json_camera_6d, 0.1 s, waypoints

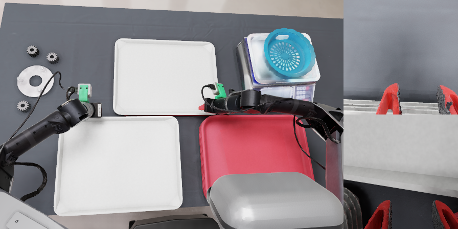R 126 -19 984, -52 6 85, 85 10 51, 24. L -308 -18 936, -14 -8 99, 99 -2 14, 24. Camera 1010, 13 -27 -95
{"right": {"position": [0.126, -0.019, 0.984], "rotation": [0.055, -0.993, 0.103, 0.853, 0.100, 0.512], "gripper": 0.024}, "left": {"position": [-0.308, -0.018, 0.936], "rotation": [-0.005, -0.997, -0.077, 0.990, -0.015, 0.138], "gripper": 0.024}}

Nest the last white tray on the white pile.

{"right": {"position": [0.137, -0.039, 0.992], "rotation": [0.076, -0.992, 0.098, 0.854, 0.116, 0.508], "gripper": 0.025}, "left": {"position": [-0.297, -0.037, 0.944], "rotation": [0.007, -0.998, -0.067, 0.991, -0.002, 0.133], "gripper": 0.025}}
